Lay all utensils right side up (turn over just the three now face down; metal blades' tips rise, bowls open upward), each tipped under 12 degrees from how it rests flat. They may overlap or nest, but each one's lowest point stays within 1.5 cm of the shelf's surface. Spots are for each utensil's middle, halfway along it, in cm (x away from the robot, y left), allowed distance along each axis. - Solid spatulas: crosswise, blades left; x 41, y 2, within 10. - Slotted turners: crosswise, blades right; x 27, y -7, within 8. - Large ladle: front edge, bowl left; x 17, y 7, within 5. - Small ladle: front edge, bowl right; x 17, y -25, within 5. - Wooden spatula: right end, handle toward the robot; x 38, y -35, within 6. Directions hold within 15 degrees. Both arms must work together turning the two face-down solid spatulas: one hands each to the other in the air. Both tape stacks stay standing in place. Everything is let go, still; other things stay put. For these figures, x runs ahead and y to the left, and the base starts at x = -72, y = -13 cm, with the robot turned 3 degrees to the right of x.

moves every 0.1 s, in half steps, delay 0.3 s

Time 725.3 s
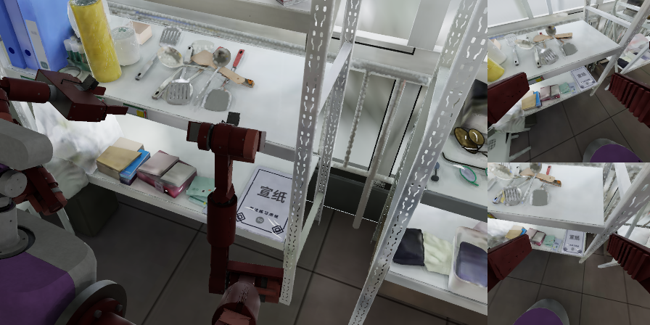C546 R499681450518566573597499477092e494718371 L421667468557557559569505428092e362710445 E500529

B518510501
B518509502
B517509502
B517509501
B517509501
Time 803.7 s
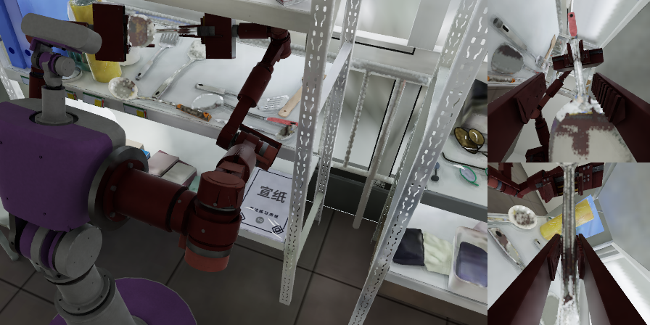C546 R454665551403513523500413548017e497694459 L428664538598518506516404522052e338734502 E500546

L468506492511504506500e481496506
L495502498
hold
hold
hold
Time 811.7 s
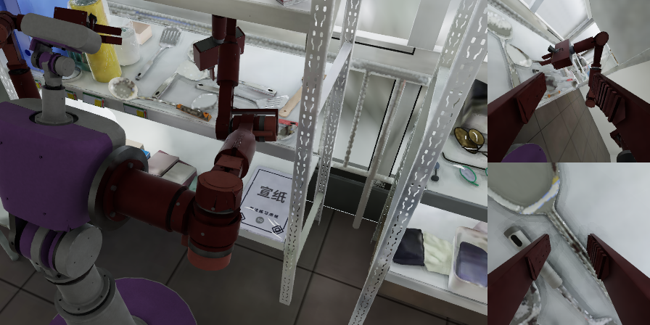C546 R480709558498596528589488545043e495685461 L413659533597522510524420445052e347730504 E500546

R466496508518534492500e487512495
R463494505519532494500e488510497
R460494504522530495500e488512497
R459492505524530496500e489512496
R455492502526526499500e489512496
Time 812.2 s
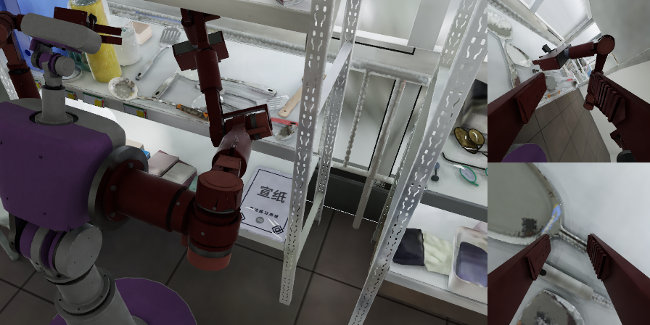C546 R472709560518590540597476509043e492688460 L413659533597522510524420445052e347730504 E500546

R454492500527522501500e491512495
R454492500525522502500e491510495
R454492499526520504500e489508496
R453492497526516504500e494510496
R454492494524514505500e494508496
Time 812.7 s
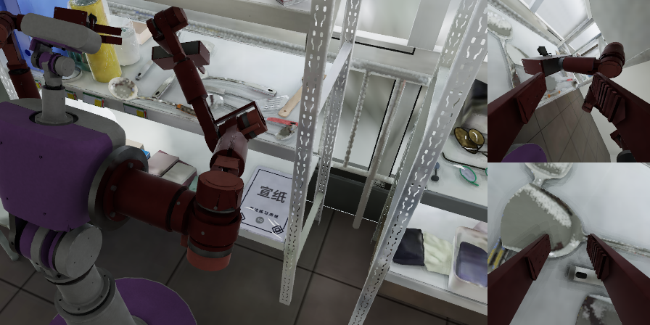C546 R460707561530579554595478478043e489691458 L413659533597522510524420445052e347730504 E500546

R456492493523510507500e494508496
R460494494521508508500e496508495
R464496494518508507500e495504498
R466494493516506506500e493502499
R472494495513506505500e493502499
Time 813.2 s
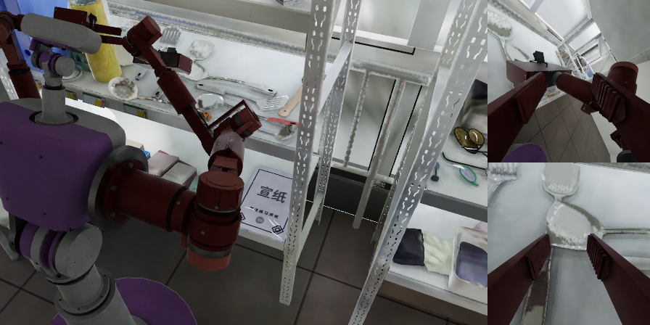C546 R449706560534567566592492462043e487693458 L413659533597522510524420445052e347730504 E500546

R476496495511504504500e495502498
R483498497508502503500e499502498
R490498498e500500500
R496498500e500500500
hold
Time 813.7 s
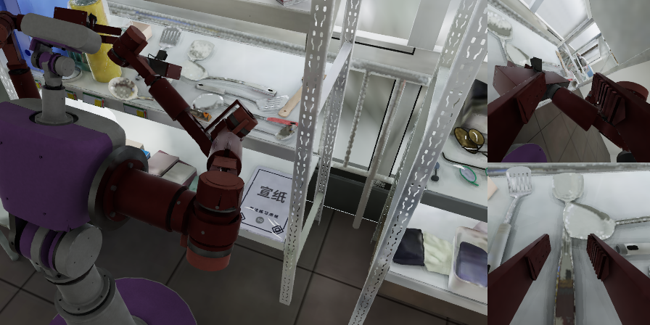C546 R442705558534561572590501457043e486694457 L413659533597522510524420445052e347730504 E500546

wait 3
R497508497503500501500
R495520493503498501500
R498524495
R501522497e516494502
R500520500e517490504
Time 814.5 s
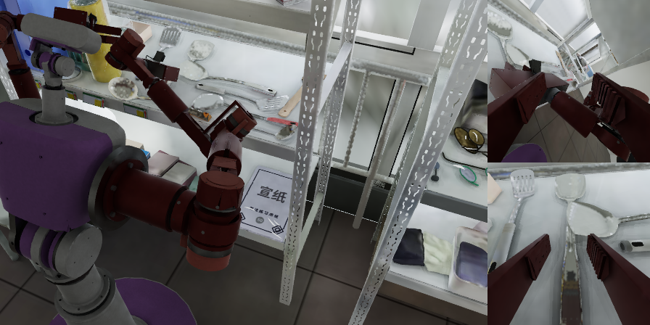C546 R439706557532560573591502458043e486695457 L413659533597522510524420445052e347730504 E500546

R501518502
R503516501
R500512500
R500506500500500500460
R500502500500500500460e506490504
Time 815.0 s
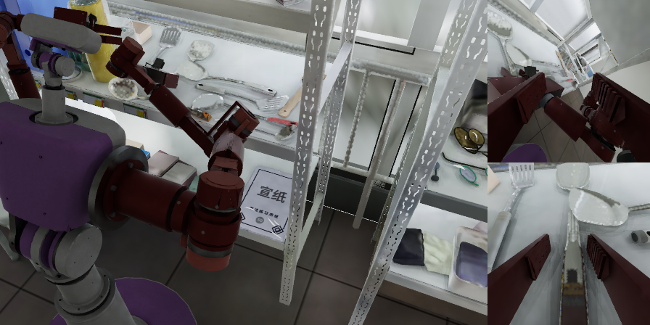C546 R439712557532560573591502459043e488696456 L413659533597522510524420445052e347730504 E500546

R500500500500500500478e506488504
R500498500500500500478
R500498500500500500478
R491498504
R480496509
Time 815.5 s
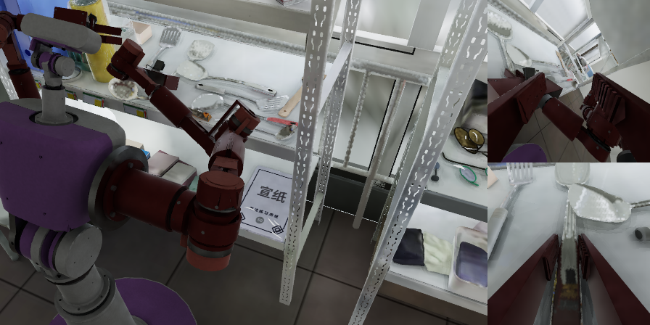C546 R439713557532560574591502458022e489695457 L413659533597522510524420445052e347730504 E500546

R478496510
R477496508
R485496505e492476508
R494476501e502468510
R500458500
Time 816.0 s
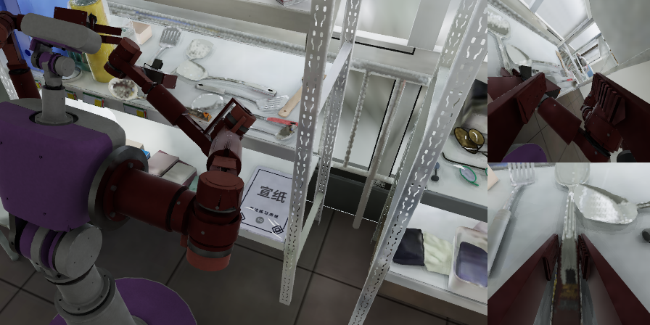C546 R436713559533560573591502458022e486692458 L413659533597522510524420445052e347730504 E500546

R501452502
R498452501
R498472501
R500492500e506484504
Re506486504
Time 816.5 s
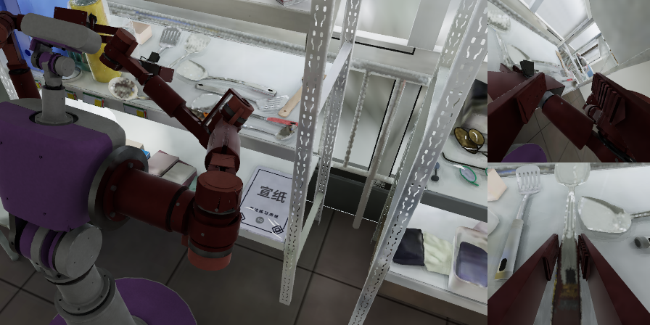C546 R436704559533560573590502457022e485687459 L413659533597522510524420445052e347730504 E500546

hold
hold
hold
Re502498499
R501502502496494502490e506504499
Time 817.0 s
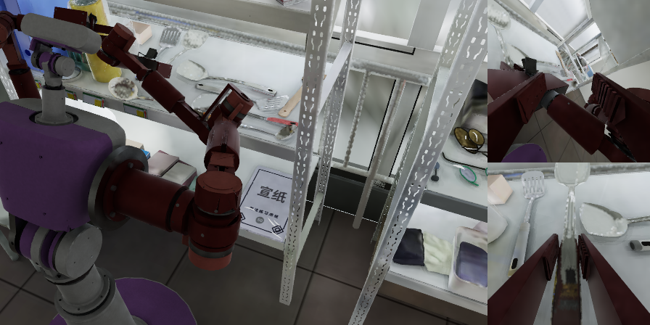C546 R435703559532560573591502459022e486685460 L413659533597522510524420445052e347730504 E500546

R502504505494488501490e516510497
R504504509492482501490e523514497
R504504509490476502490e528520494
R509502511492474501490e534524492
R515496513495472502490e537528490
R519490513497468503490e543530488
R524484515501466502490e546532484
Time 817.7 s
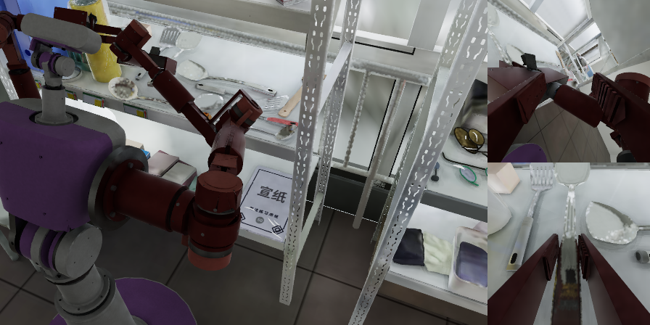C546 R435704561517566573597500476022e492689458 L413659533597522510524420445052e347730504 E500546

R532476514504466500490e545532482
R539468514509468500490e546532480
R546460515513470499490e546532480
R551456511515472495490e545530478
R556454508519474494490e544530476
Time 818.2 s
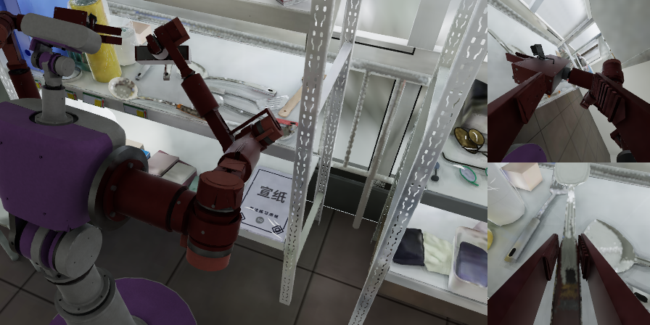C546 R442698565493564576600500509022e504698454 L413659533597522510524420445052e347730504 E500546

R557452505521478493490e542528475
R558452503521482493490e538524477
R555454500521486493490e533522477
R549460498518488492490e531518480
R540466497516490491490e523512483
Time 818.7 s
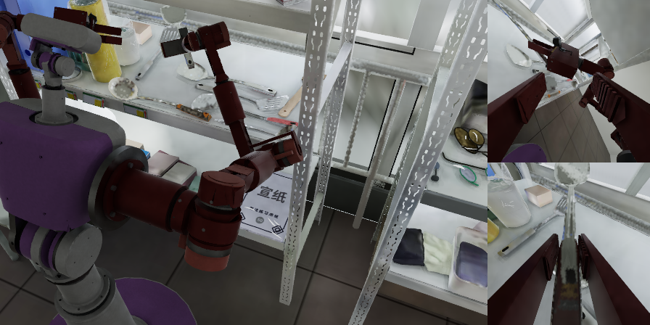C546 R457685568477551583594490532022e514705449 L413659533597522510524420445052e347730504 E500546

R531474497511494495490e517510488
R518486496505498498490e509506492
R505494498e505502496
hold
hold
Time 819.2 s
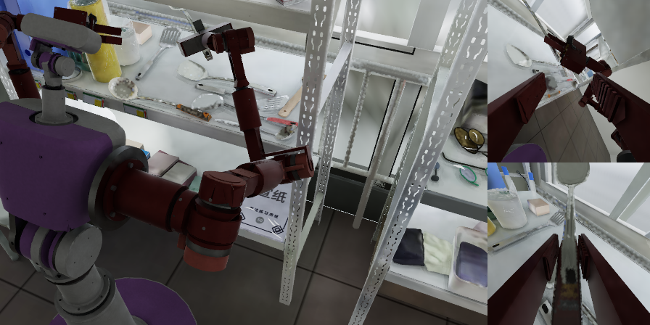C546 R467678567474542587591480537022e520709445 L413659533597522510524420445052e347730504 E500546

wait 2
R503500503e500500500
R514506511498498496490e501496502
R528514518494498492490e501488506
R541522523490496491490e498484510
R550526530488494488490e498478514
R553530531485492487490e498474516
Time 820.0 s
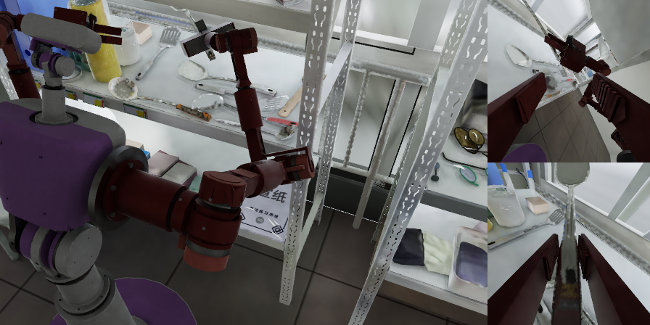C546 R471680570474546585589477539022e520707446 L413659533597522510524420445052e347730504 E500546

R554534529484488489490e496470517
R555534526485484491490e496468517
R550536519483480492490e495464519
R541536515484476494490e495462519
R532532508488474497490e495462518
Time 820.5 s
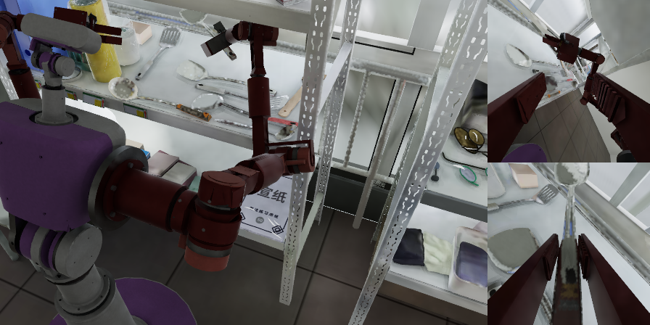C546 R485690577472559576582473551022e520701449 L413659533597522510524420445052e347730504 E500546

R522530501489472500490e496462517
R511524495493468503490e496460517
R502520490494468507490e496462515
R493512488498470510490e493464514
R487508486500472509490e494468511
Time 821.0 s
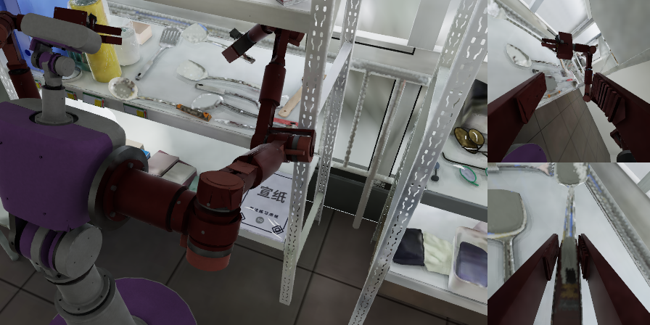C546 R493699578456568559564478574022e519692454 L413659533597522510524420445052e347730504 E500546

R483504486502474510490e496468511
R483498486504476509490e497472508
R484496488504480509490e496476506
R485494491503486507490e498484505
R491496495502492504490e499492503
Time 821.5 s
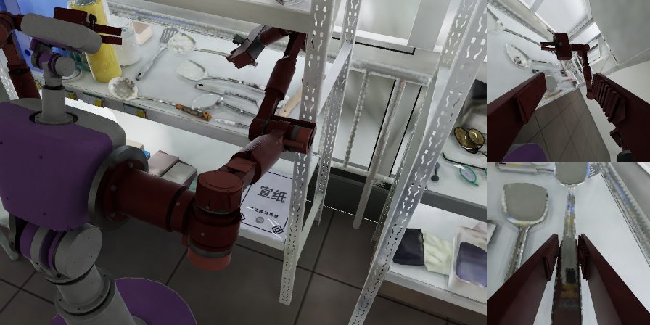C546 R490702574436563545543482588022e518684457 L413659533597522510524420445052e347730504 E500546

R497496497e498498501
hold
hold
hold
hold
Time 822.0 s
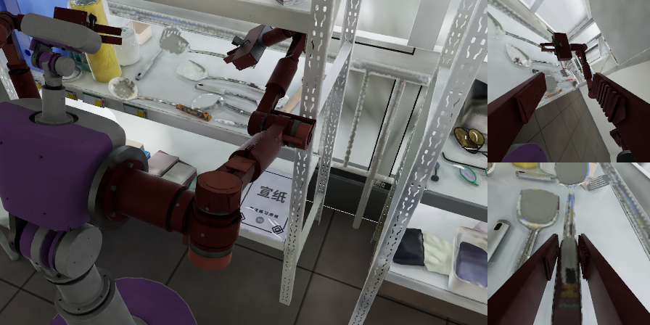C546 R488702573431560541538482591022e517681458 L413659533597522510524420445052e347730504 E500546

R500510500
R498520501
R498526501
R498524501
R498524501
R498524501
R500520500
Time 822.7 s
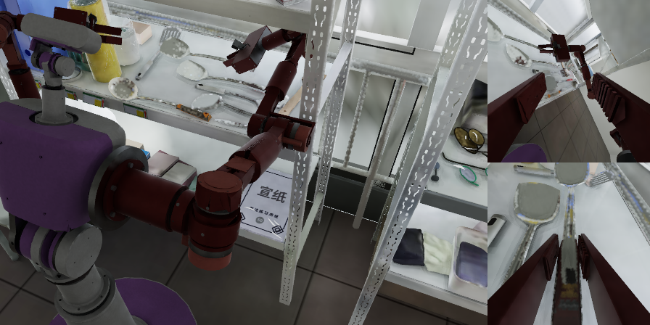C546 R488707573431560541538482591022e517683457 L413659533597522510524420445052e347730504 E500546

R500514500
R501506502500502500514
R500500500500502500514
R500500500500500500506
hold
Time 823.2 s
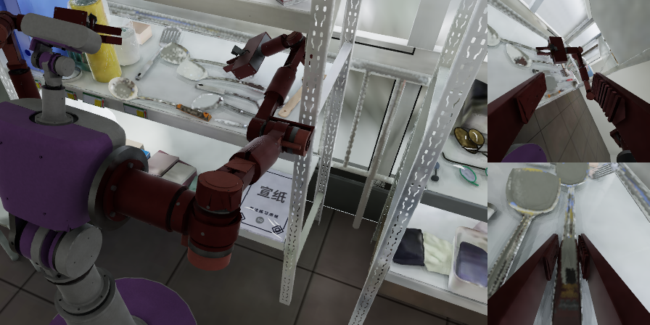C546 R488711573431560541538482591029e517685457 L413659533597522510524420445052e347730504 E500546

hold
hold
R500474500
R500448500
R486446484500500500508
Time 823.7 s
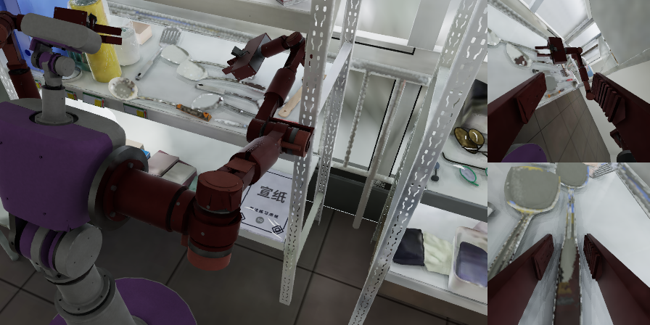C546 R488712573431560541538482591035e517686457 L413659533597522510524420445052e347730504 E500546

R473454468502500499508
R484480479
R498498495
hold
hold
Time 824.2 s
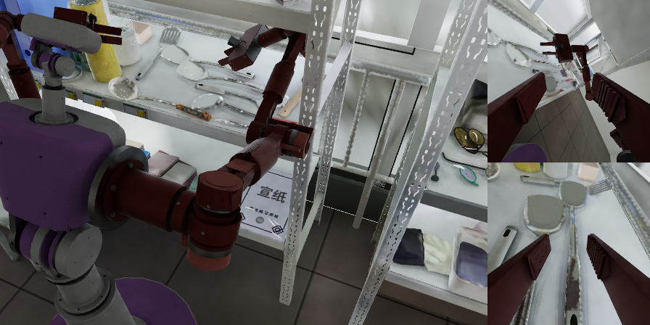C546 R484700570431559542538481590043e516688456 L413659533597522510524420445052e347730504 E500546

hold
R490490493503494501500e500502500
R469466470513480505500e497512497
R447438438529462507500e496530491
R429414404543448509500e493540488
R424404367552438510500e491548484
R432410336560430508500e490552483
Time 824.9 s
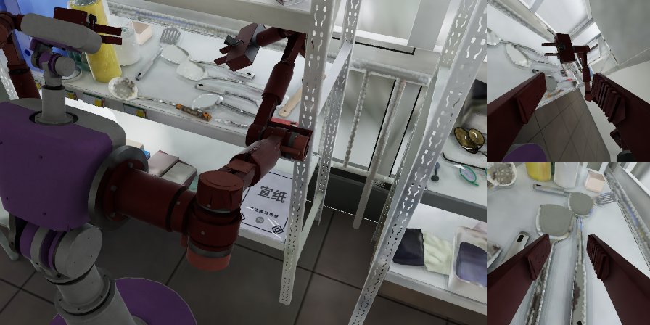C546 R478693563424553536524471593043e516692455 L413659533597522510524420445052e347730504 E500546

R445424315569426509500e488552479
R460444306571428508500e486552478
R479468313568434505500e487546480
R494486337558444503500e489538481
R502498375545458502500e493530484
